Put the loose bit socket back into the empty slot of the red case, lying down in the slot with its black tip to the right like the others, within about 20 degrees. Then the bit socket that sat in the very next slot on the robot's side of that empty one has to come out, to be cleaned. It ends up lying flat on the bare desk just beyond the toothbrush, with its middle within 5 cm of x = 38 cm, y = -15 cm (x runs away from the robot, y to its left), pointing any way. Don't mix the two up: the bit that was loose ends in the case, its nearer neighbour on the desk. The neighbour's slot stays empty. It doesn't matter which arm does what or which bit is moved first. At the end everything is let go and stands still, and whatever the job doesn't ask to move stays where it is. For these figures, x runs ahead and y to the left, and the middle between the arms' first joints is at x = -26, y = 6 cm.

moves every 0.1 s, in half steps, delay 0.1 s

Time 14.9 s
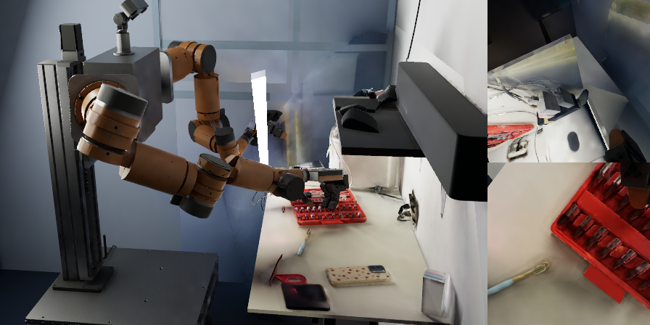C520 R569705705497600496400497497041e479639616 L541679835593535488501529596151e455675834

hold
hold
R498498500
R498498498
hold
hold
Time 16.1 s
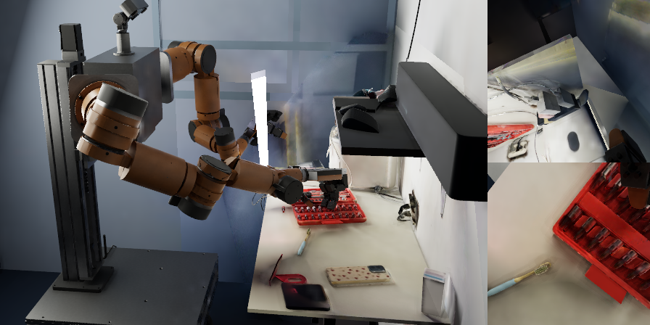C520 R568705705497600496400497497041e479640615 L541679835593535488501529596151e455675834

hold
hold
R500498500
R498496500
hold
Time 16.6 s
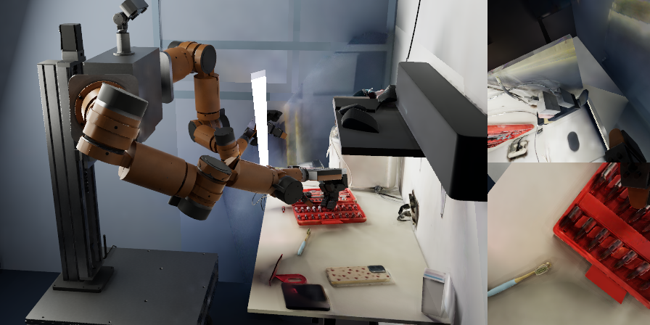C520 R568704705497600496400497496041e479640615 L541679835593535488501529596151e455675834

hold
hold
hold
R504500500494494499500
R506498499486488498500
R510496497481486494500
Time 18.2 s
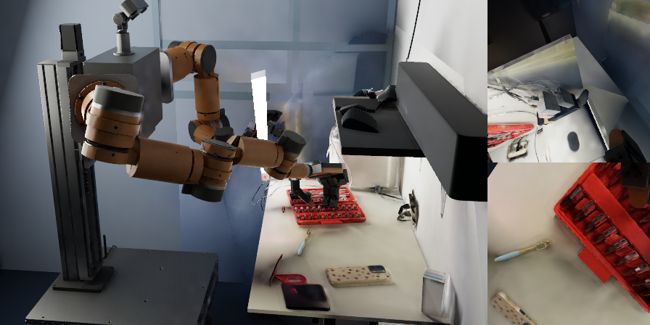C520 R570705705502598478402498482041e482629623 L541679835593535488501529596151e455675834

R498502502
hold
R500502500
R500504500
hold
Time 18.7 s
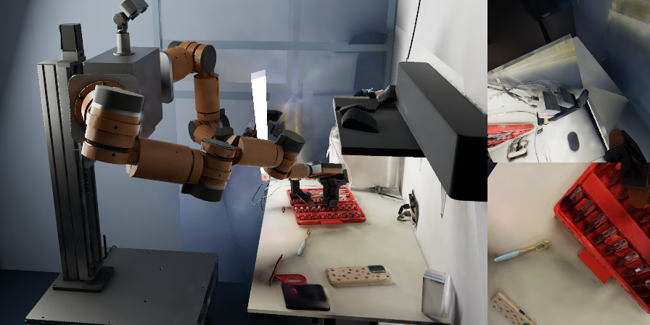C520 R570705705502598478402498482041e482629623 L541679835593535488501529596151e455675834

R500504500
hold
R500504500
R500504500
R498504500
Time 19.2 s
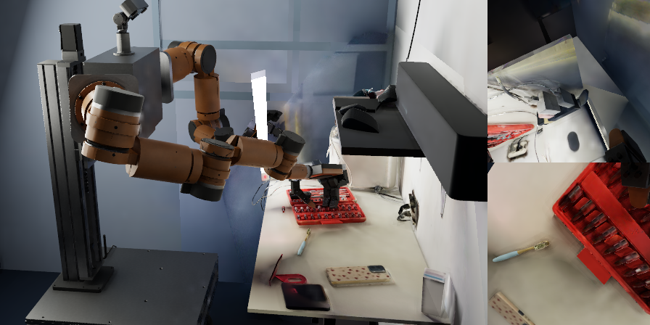C520 R570705705502598478402498482041e481629625 L541679835593535488501529596151e455675834

R498504500
R500500500
hold
hold
hold
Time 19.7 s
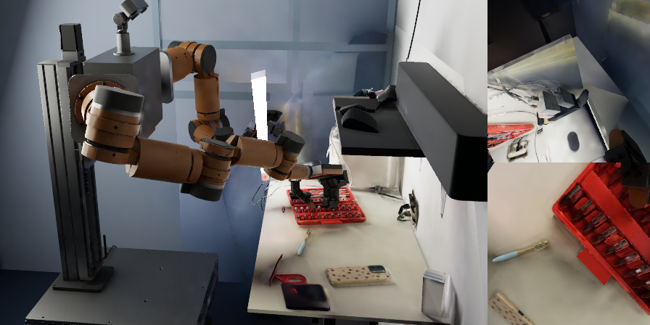C520 R570706705502598478402498482041e481629625 L541679835593535488501529596151e455675834

hold
hold
hold
R496500500
R492500499
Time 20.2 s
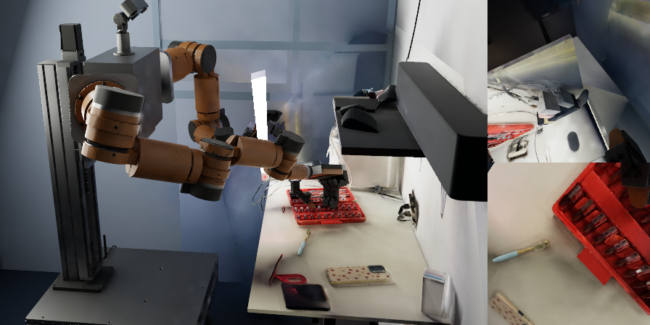C520 R570706705502597478402498482041e481629625 L541679835593535488501529596151e455675834

R494500499
hold
hold
hold
R498500500
R496500498
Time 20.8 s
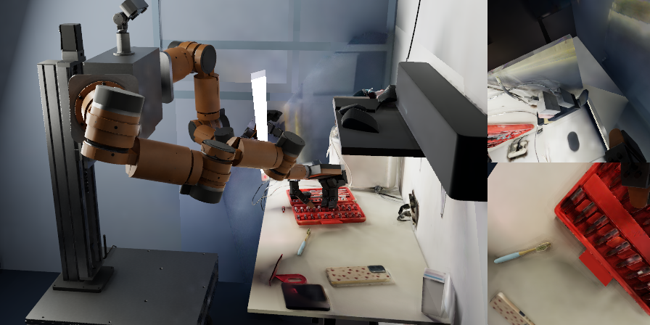C520 R569706705502597478402498482041e482630622 L541679835593535488501529596151e455675834

hold
hold
hold
hold
R498500500
R496498500
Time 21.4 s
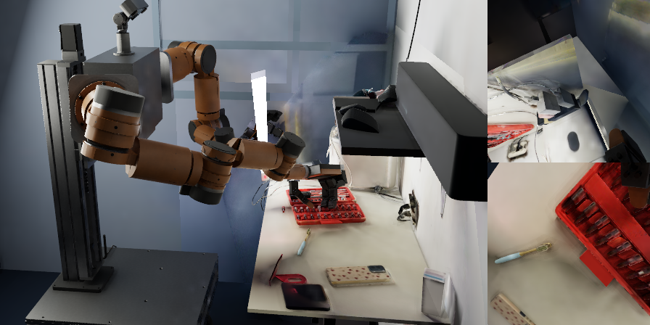C520 R568706705502597478402498482041e483630621 L541679835593535488501529596151e455675834

hold
hold
hold
hold
R498498500
R498498498
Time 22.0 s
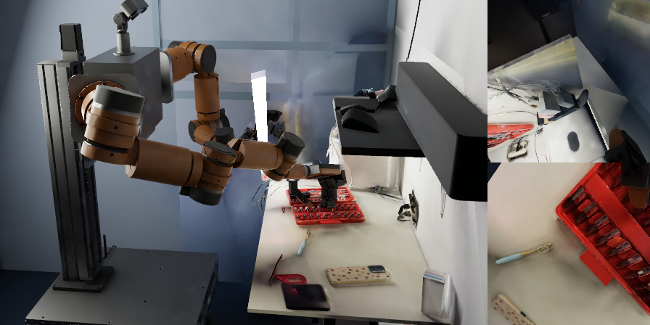C520 R568705705502597478402498482041e483631620 L541679835593535488501529596151e455675834

R498498500
hold
hold
hold
R506498497498500502500
R509496493498500504500
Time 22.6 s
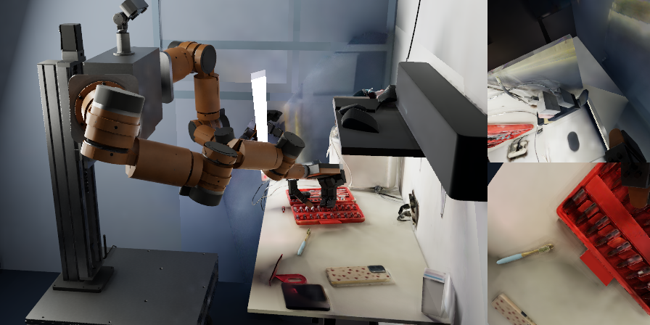C520 R567705705501598478402497482041e483631619 L541679835593535488501529596151e455675834

R512498485
R510502483
R506502481
R502504482
R502502482
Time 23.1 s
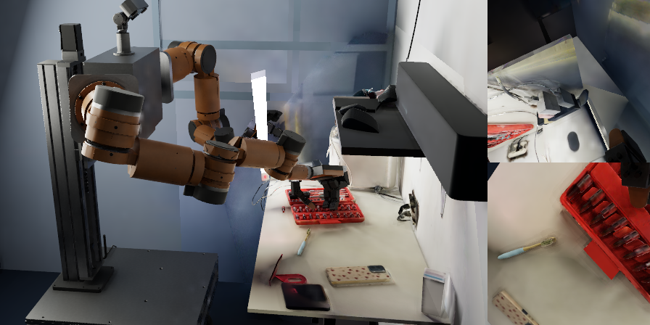C520 R569705701500597478402496482041e485629617 L541679835593535488501529596151e455675834

R502500484
R500500486
R498500486
R498500486
R498500486
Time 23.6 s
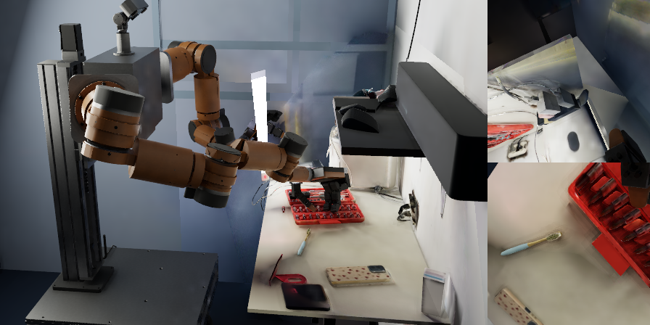C520 R569705697500597477402496482041e486629612 L541679835593535488501529596151e455675834

R499500490
R501500492
R502500496
hold
hold
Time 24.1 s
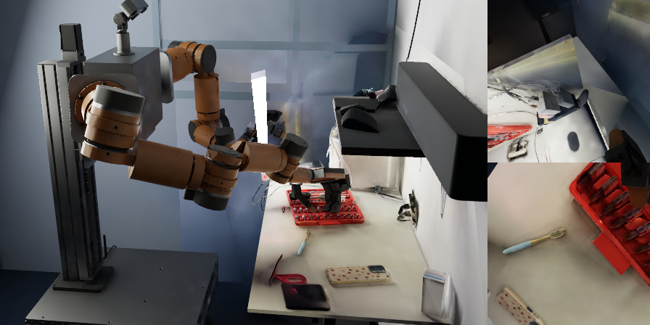C520 R569705695500597478402496482041e487629609 L541679835593535488501529596151e455675834

hold
R500500496
R499500494
R501500494
R501500494
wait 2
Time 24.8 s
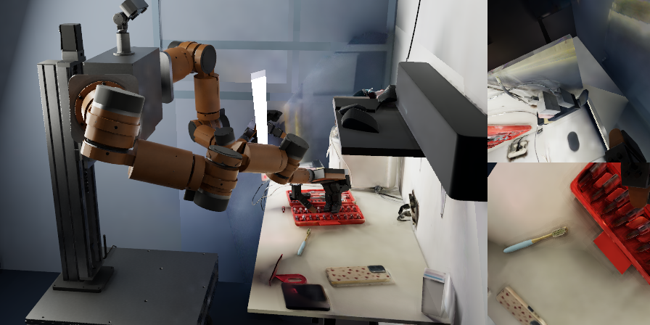C520 R569705694500597477402496482041e487630608 L541679835593535488501529596151e455675834

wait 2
R500490504
R503480508502502498500
R510474519512512483482
R514474533521520470482
R511494531529526471500e386656557
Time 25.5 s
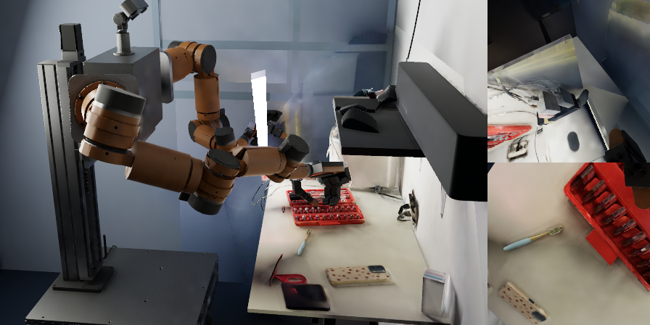C520 R571699698509597480402505482023e484635608 L541679835593535488501529596151e455675834

R516516518529532471500e395622572
R511536507524532479500e423576567
R502546502515524490500e457532551
R493526509508508503500
hold
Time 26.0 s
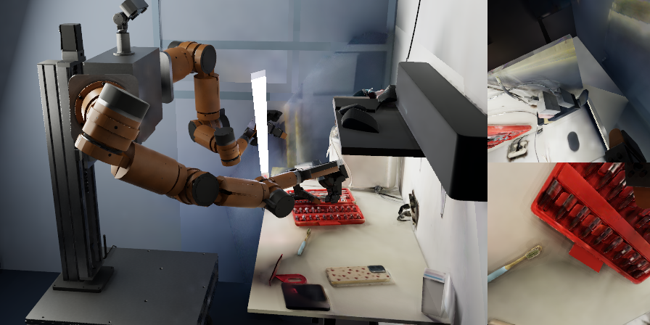C520 R574700702524597493403524500023e470652618 L541679835593535488501529596151e455675834

hold
hold
R499506492
R500514486
R500518484
R500520484498502498500
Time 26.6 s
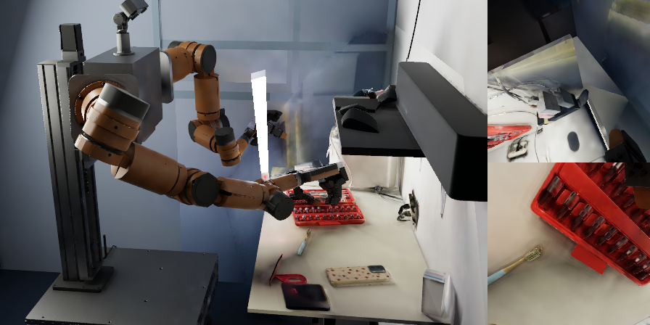C520 R574702701524597493403524501023e470652618 L541679835593535488501529596151e455675834

R501518492
R500514500
R500506500
Re506490499
Re506490499
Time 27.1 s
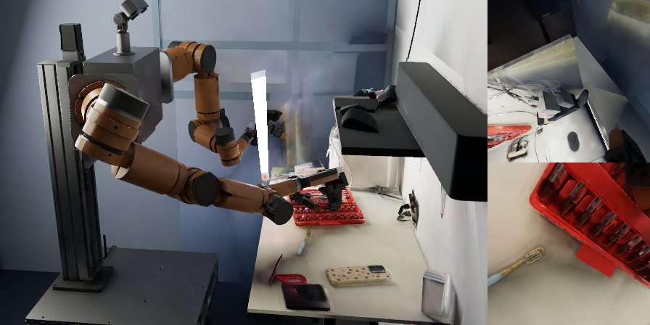C520 R574705699524597493403525502023e470652618 L541679835593535488501529596151e455675834

hold
hold
R500502500
R500504500
hold
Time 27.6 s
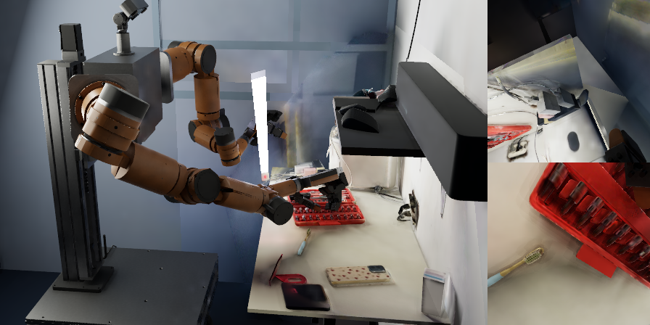C520 R574706699524597492403525501023e471651619 L541679835593535488501529596151e455675834

hold
hold
hold
hold
R500502500
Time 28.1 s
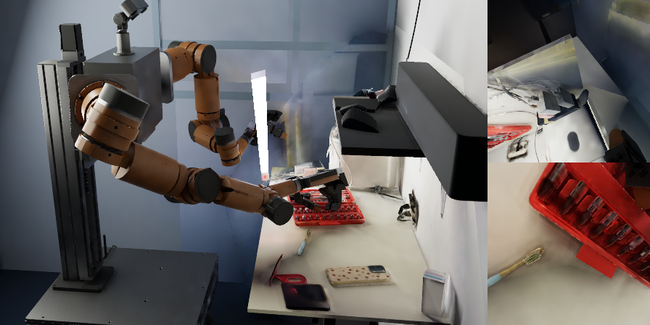C520 R574706699524597492403525501023e471650619 L541679835593535488501529596151e455675834

hold
hold
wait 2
R500502504
R501500506
R500498504
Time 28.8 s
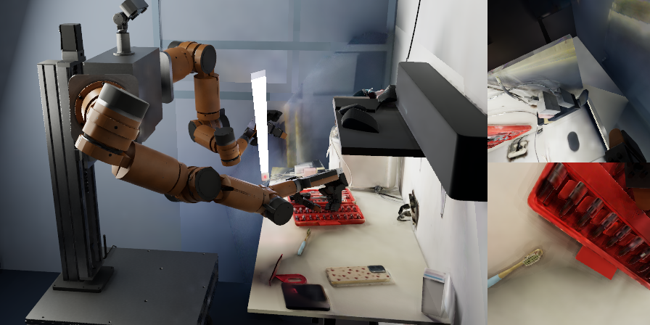C520 R574706700525597492403525501023e471650620 L541679835593535488501529596151e455675834

hold
hold
hold
R500500502
hold
hold
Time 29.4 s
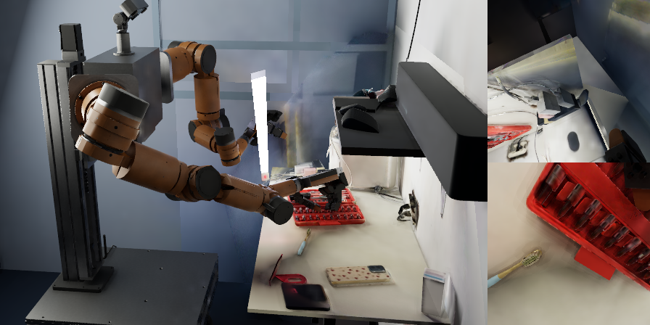C520 R574706700525597492403525501023e471649620 L541679835593535488501529596151e455675834

hold
hold
hold
R500500502
R500500504
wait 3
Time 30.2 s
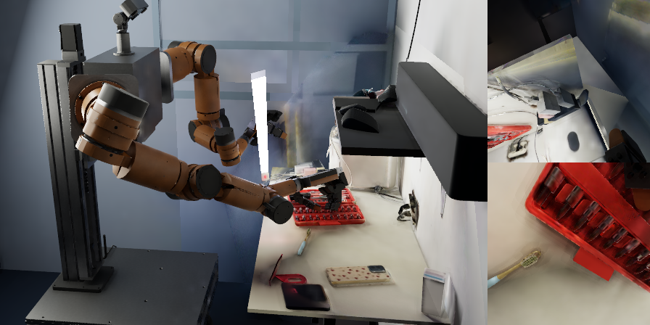C520 R574706701524597492403525501023e472649621 L541679835593535488501529596151e455675834

hold
R500500502
hold
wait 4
R499500506
R499498508
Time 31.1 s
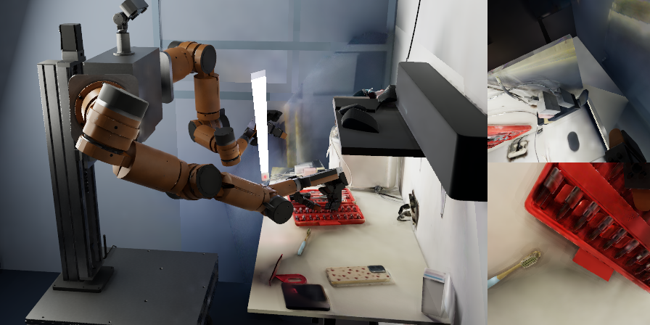C520 R574706701524597492403525501023e472648621 L541679835593535488501529596151e455675834

R501494508496500498500
R501492506490498497500
R498492504487498495500
R500492504487500491500
R499494506489500491500e496490517
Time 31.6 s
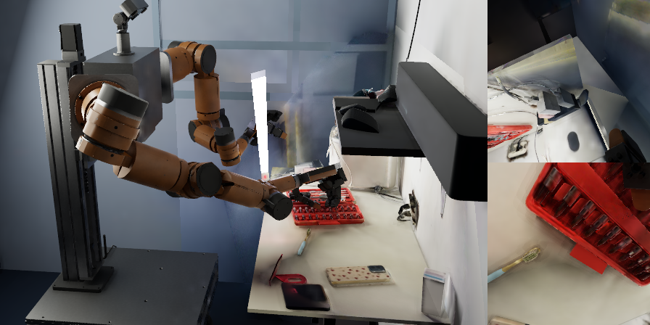C520 R575704703528595484404528498024e472648623 L541679835593535488501529596151e455675834

R499494506489500491500
R498498502491498495500
hold
hold
hold
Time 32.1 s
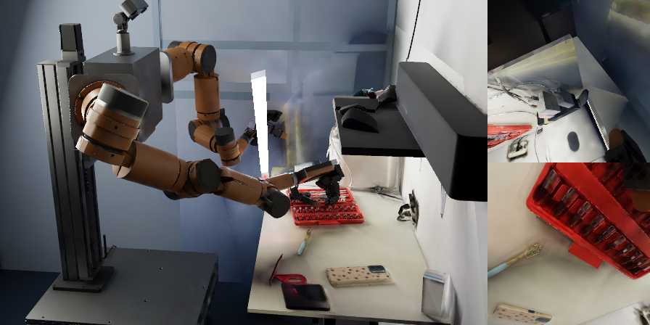C520 R574703704532592479405532496023e471647625 L541679835593535488501529596151e455675834

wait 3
R502500502
R504498502
R506498501
R508500503500496500500
R504498504
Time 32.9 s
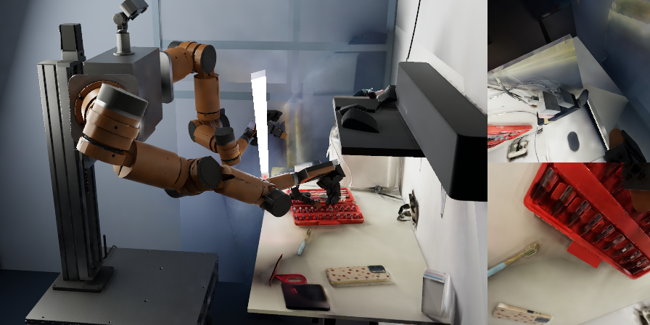C520 R575703704532592479405532496023e472645626 L541679835593535488501529596151e455675834

hold
hold
hold
hold
hold
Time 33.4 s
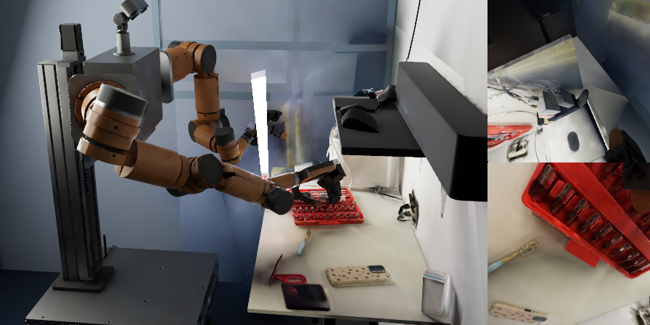C520 R576703704533592479406532494023e473643627 L541679835593535488501529596151e455675834

hold
R502502502498500504500
R506502503497498508500
R504498502
hold
hold
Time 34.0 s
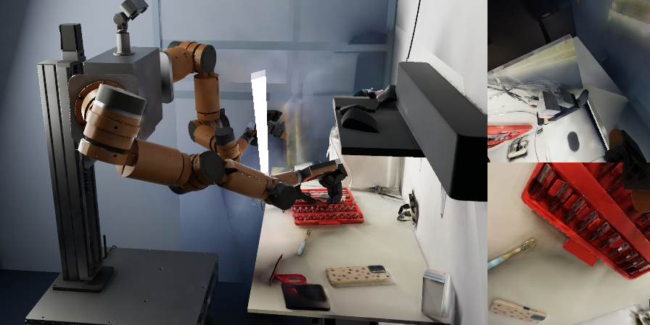C520 R576703705530593478405529493023e474641628 L541679835593535488501529596151e455675834

hold
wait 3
R504502502499500506500
R506502503499500510500
R506498503
hold
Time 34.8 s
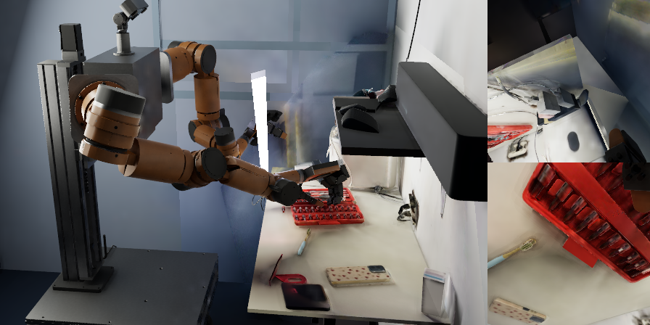C520 R577704705526594478403525493023e475639628 L541679835593535488501529596151e455675834

hold
hold
hold
R492492501506502503500
R486482502515504506500
R472486503525506511500
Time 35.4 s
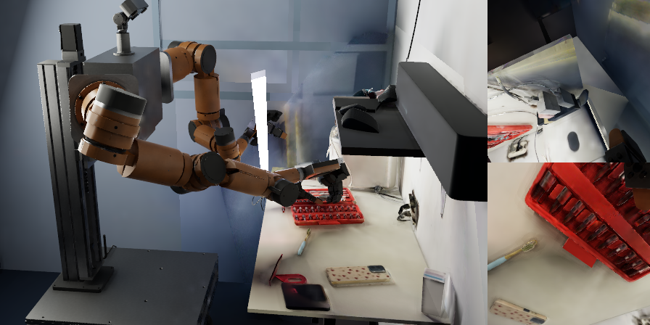C520 R576702705524595481403523495023e474643625 L541679835593535488501529596151e455675834

R463488508534510516500
R468500505524508514500
R480500504513504507500
R490500503506502501500
hold
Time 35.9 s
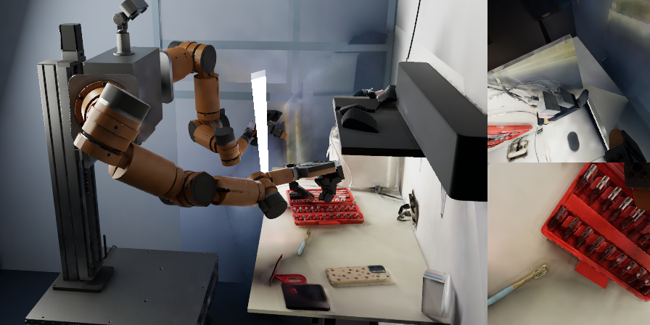C520 R569699707514599500401514504023e468653619 L541679835593535488501529596151e455675834

hold
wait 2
Re515484488
Re528468481
R501506494e534464478
R507504487e540458478
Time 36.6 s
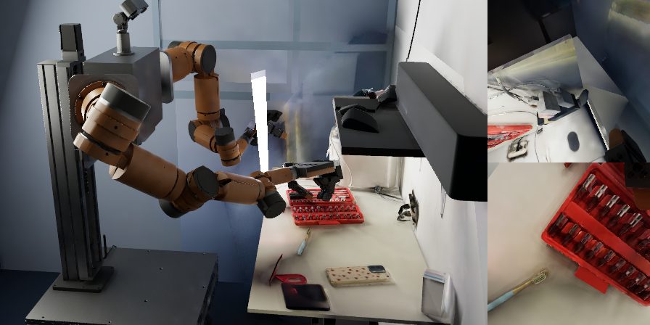C520 R567699709513599502401513503023e471649618 L541679835593535488501529596151e455675834

R521504470496504496500e548452475
R531506454497508494500e555442474
R533514448498508496500e544452479
R536520442496510496500
R540514441498512496500
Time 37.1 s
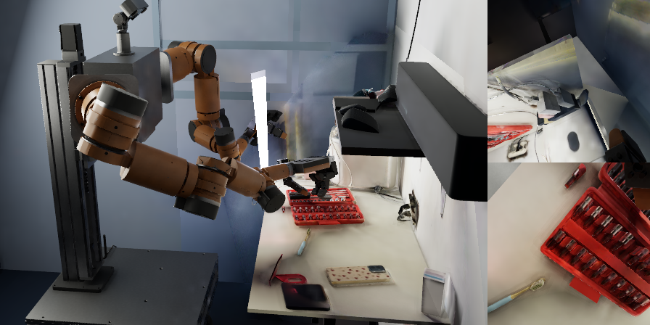C520 R564698714513599501401513499023e479639616 L541679835593535488501529596151e455675834

R536512446500512498500
R536512444500512496500
R536512444500512498500
R536514444500510498500
R523510467500506498500
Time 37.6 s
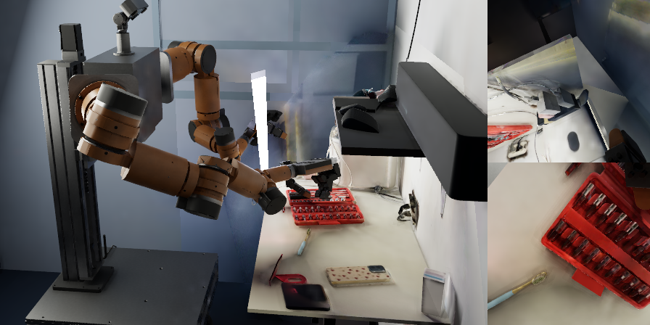C520 R567699710513599501401513502023e480639615 L541679835593535488501529596151e455675834

R514506478
R507502487
R505502491
R502502496
hold
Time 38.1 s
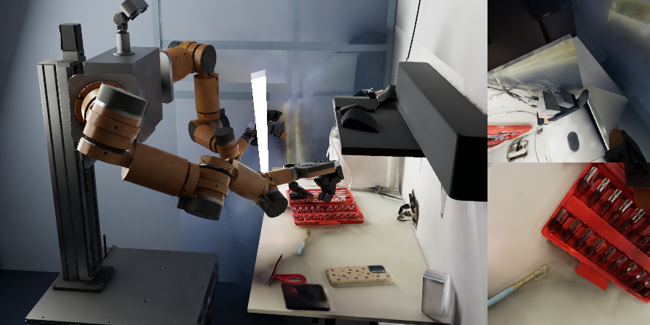C520 R569699707514599500401514504023e480639615 L541679835593535488501529596151e455675834

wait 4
R508510501502500498500
R516520502506500495500
R518522500504500496500
R520520498503500494500
R510518501
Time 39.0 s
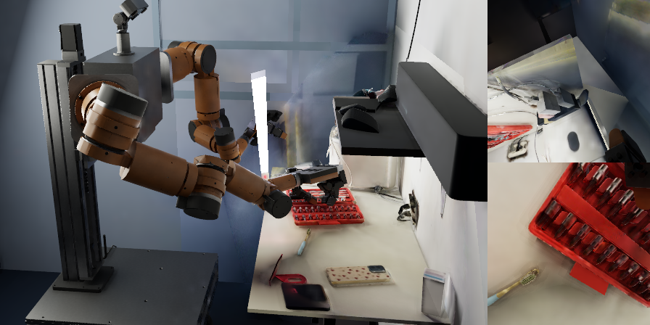C520 R572703707516599505401516505023e476641620 L541679835593535488501529596151e455675834

R500516502
R498508500
R498506500
hold
hold
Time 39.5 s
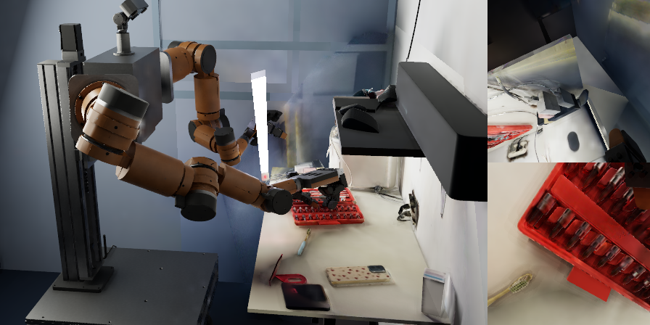C520 R573706707518598505402518505023e471646626 L541679835593535488501529596151e455675834

hold
hold
R500502500
R500504500
hold
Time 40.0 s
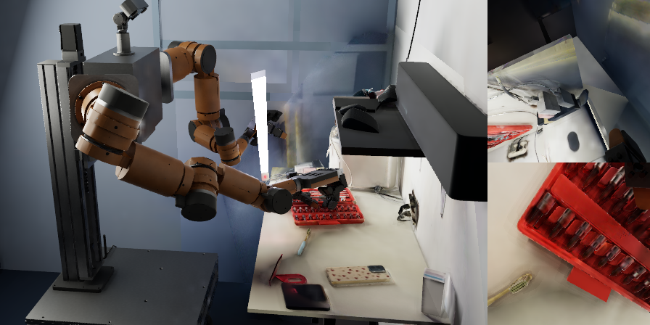C520 R573706707518598505402518505023e470646626 L541679835593535488501529596151e455675834

hold
hold
hold
hold
R500502500
hold
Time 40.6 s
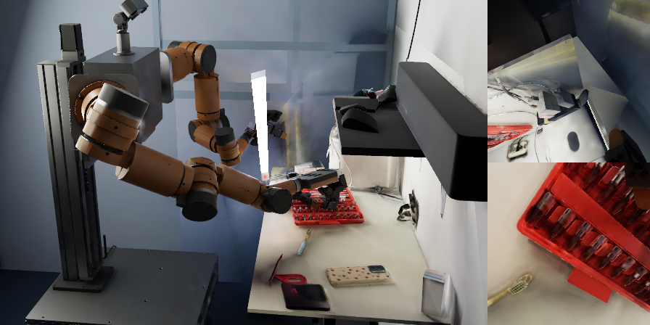C520 R573707707518598505402518504023e470646627 L541679835593535488501529596151e455675834

hold
hold
hold
hold
R502502500
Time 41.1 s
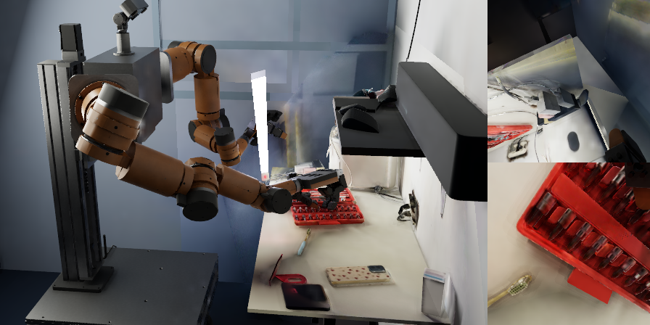C520 R573707707518598505402518504023e470647627 L541679835593535488501529596151e455675834

hold
hold
hold
hold
hold
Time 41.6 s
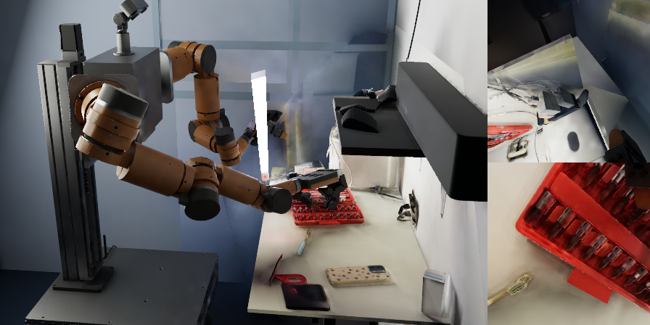C520 R573707707518598505402518504023e470647627 L541679835593535488501529596151e455675834

hold
hold
R498500500500500496492
R498500500499500492492
hold
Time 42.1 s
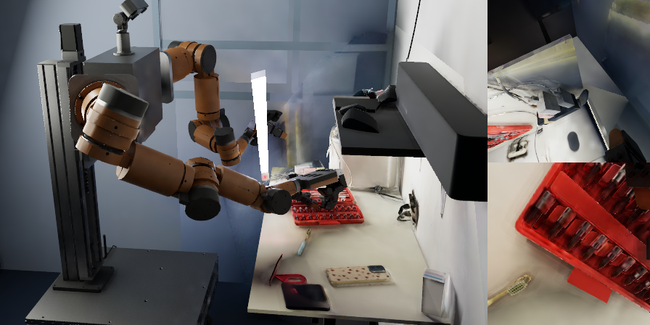C520 R573707707520598505402520505015e469647627 L541679835593535488501529596151e455675834

hold
hold
hold
hold
hold
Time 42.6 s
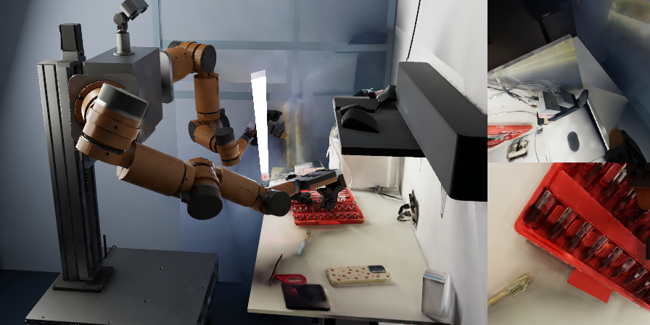C520 R573707707521598504402521504015e469647627 L541679835593535488501529596151e455675834

R500500500500500498500
R498502500499500494500
hold
hold
hold
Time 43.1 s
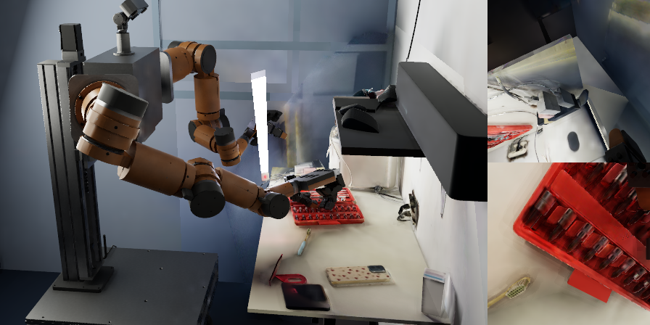C520 R572707707524597504403523504015e470648627 L541679835593535488501529596151e455675834

hold
R502500500500500500495
R502500500500500500495
hold
hold
hold
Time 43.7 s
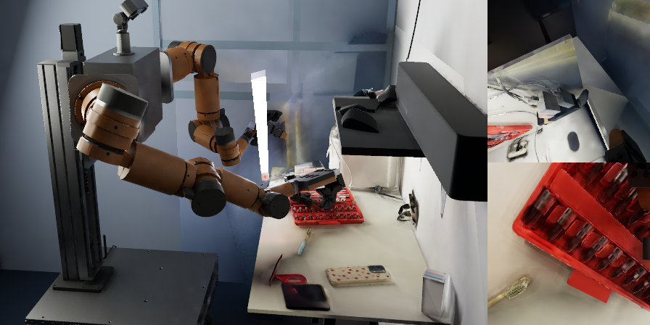C520 R573707707523597504403523504011e470647627 L541679835593535488501529596151e455675834

hold
hold
hold
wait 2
R500498500
R498498500
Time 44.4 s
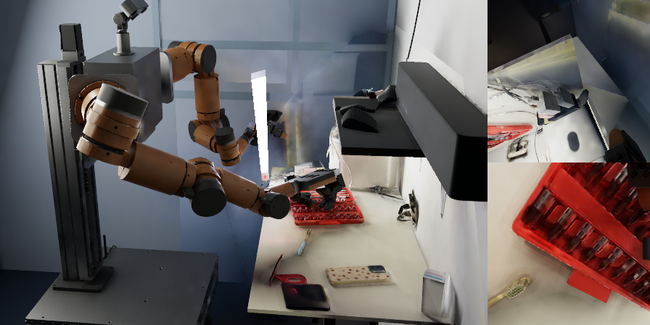C520 R573707707524597504403523504011e470647627 L541679835593535488501529596151e455675834

R498496500
R500496498
R500496498
R500494498
R500496498e482514504
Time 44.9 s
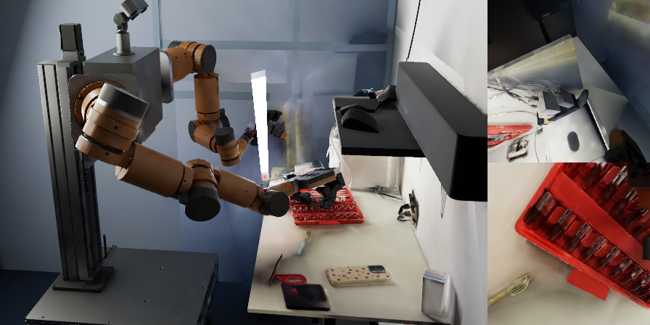C520 R572706707524597504403523504011e468649627 L541679835593535488501529596151e455675834

R502500496
R502502496
R502502496
R502502496
R502500496
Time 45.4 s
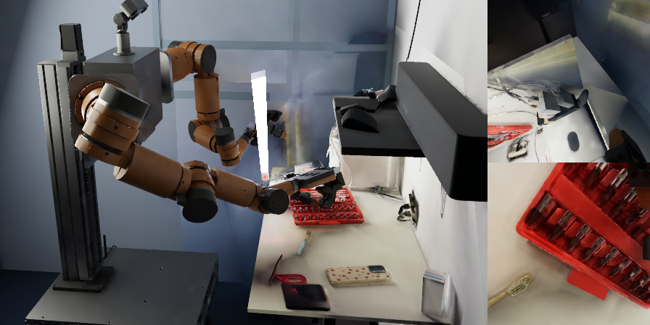C520 R572706707524597504403523504011e466650628 L541679835593535488501529596151e455675834

hold
hold
hold
hold
hold
R500500500500500500490
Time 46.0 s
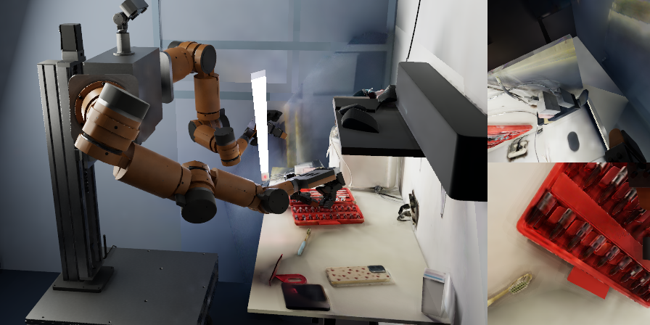C520 R572706707524597504403523504011e466650628 L541679835593535488501529596151e455675834

R500500500500500500490
hold
hold
hold
hold
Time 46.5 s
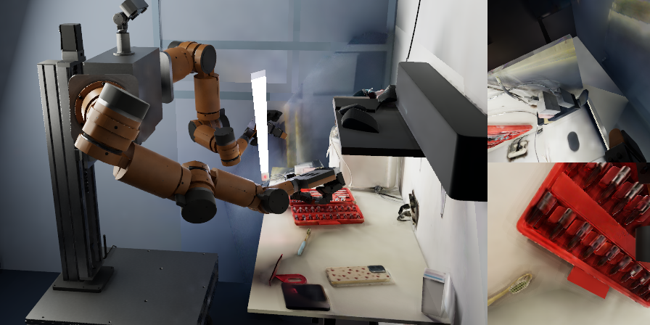C520 R572706707524597504403524504000e465651628 L541679835593535488501529596151e455675834

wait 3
R501496494496502504522
R500494486493506507522
R500498486494504501510
R499504490
R501504492
R500502498
